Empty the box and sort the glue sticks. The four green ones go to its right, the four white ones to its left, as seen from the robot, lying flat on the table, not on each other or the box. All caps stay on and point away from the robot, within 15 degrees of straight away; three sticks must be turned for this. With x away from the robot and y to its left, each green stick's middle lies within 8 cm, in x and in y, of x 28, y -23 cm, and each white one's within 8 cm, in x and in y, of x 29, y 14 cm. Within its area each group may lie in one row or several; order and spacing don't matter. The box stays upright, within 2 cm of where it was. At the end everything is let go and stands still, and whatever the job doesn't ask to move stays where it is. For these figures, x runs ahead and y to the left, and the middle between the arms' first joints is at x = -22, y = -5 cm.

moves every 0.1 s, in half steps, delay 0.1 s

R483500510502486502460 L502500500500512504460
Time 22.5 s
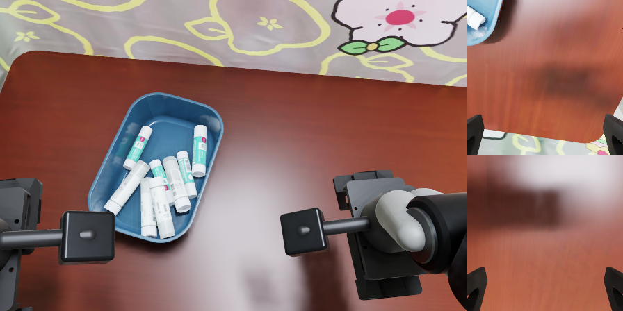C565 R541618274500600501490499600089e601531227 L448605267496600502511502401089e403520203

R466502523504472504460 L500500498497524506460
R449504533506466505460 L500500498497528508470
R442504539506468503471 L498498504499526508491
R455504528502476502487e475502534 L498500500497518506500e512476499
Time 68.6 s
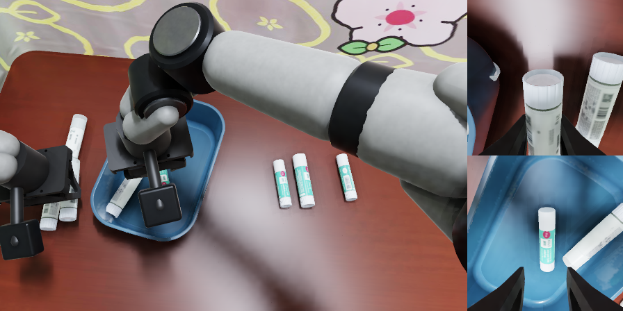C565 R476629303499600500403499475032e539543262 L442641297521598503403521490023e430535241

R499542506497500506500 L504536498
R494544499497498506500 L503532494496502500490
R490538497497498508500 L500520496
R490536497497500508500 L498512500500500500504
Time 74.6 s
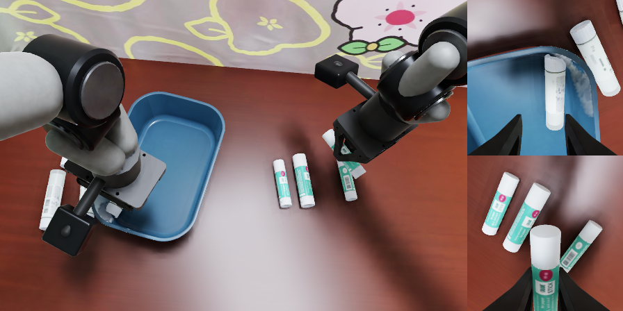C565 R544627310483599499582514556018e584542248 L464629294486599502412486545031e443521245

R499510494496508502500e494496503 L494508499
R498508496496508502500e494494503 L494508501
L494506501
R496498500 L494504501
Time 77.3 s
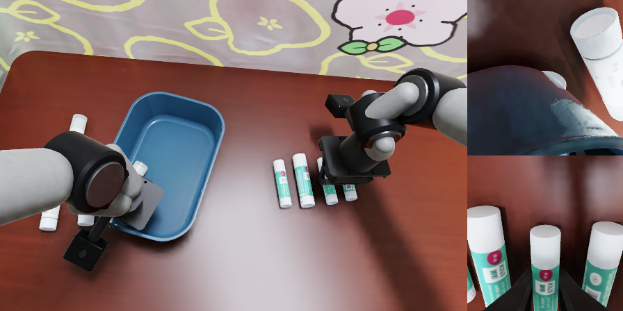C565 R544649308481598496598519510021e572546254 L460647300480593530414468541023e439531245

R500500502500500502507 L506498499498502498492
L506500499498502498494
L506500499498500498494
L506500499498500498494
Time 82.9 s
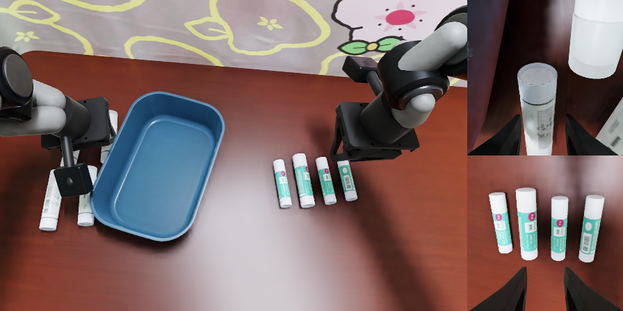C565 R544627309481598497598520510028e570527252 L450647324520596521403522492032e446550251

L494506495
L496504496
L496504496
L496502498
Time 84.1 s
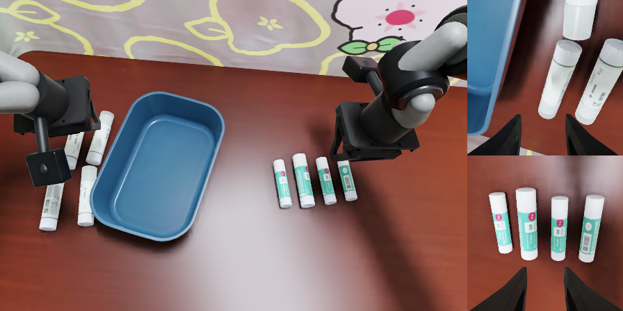C565 R544627309481598497598520510028e570527252 L448630323520596519403522491032e436538247

L500478504
L500480502
L504484502
L504490502
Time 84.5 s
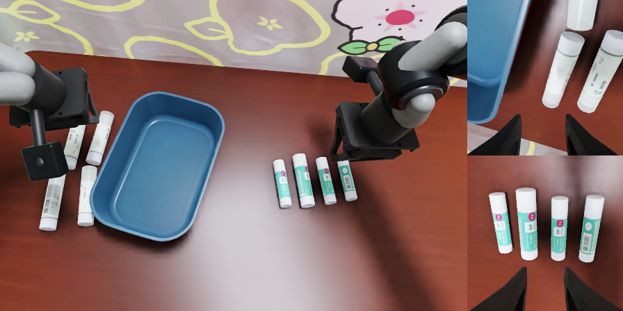C565 R544627309481598497598520510028e570527252 L448627323520596520403522491032e436536247

L500496502
hold
L502496502
L502496502
L502496502
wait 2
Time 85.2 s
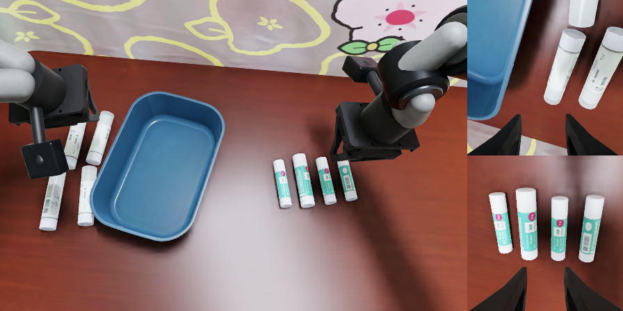C565 R544627309481598497598520510028e570527252 L448626323520596520403522491032e436536247

hold
hold
hold
hold
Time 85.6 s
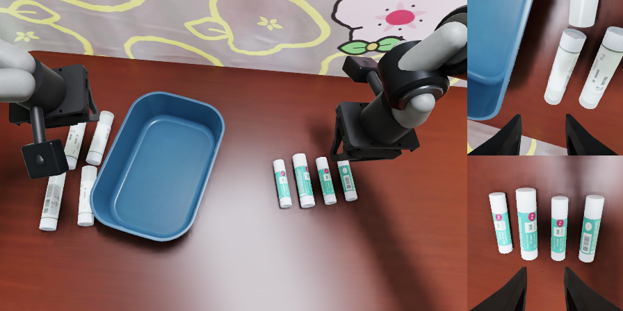C565 R544627309481598497598520510028e570527252 L449626323520596520403522491032e436536247

hold
hold
hold
hold
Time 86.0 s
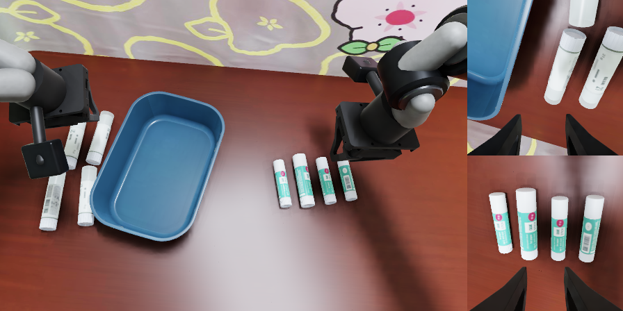C565 R544627309481598497598520510028e570527252 L449626323520596520403522491032e436536247

hold
hold
hold
hold
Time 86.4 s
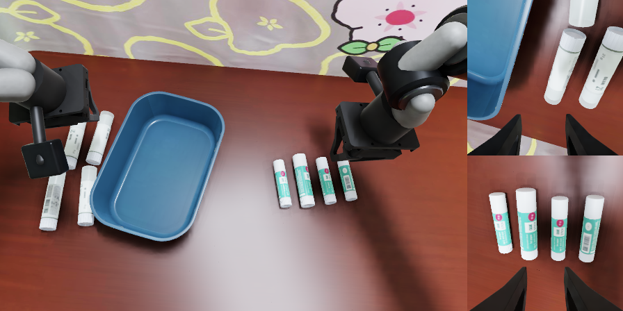C565 R544627309481598497598520510028e570527252 L449626323520596520403522491032e436536247

done
